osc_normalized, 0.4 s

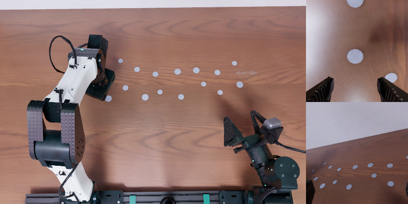R 233 -199 187, 94 33 -7, 29 -90 -34, 96. L 367 231 73, 3 6 -100, 93 -37 1, 39. Camera 30 25 906, 33 4 -94, 0 -100 -4

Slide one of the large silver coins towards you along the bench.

[0.000, 0.000, 0.000, 0.000, 0.000, 0.000, -1.00, -0.046, -0.003, -0.103, -0.011, 0.066, 0.014, 0.21]
